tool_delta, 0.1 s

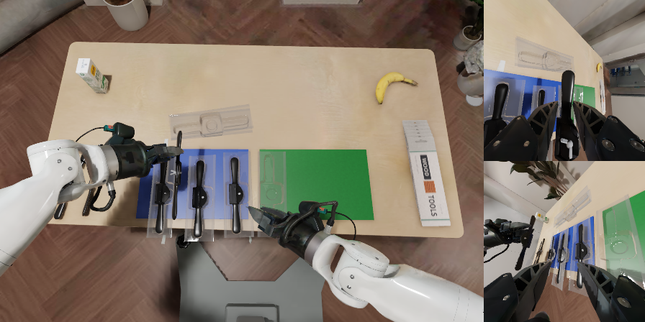R 29 721 95, -69 49 54, 63 77 11, 43. L -166 683 224, 66 66 35, 70 -71 2, 24. Camera 854, -1 96 29, 100 1 0

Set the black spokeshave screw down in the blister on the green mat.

R505490504515496511499 L492522517482500493476
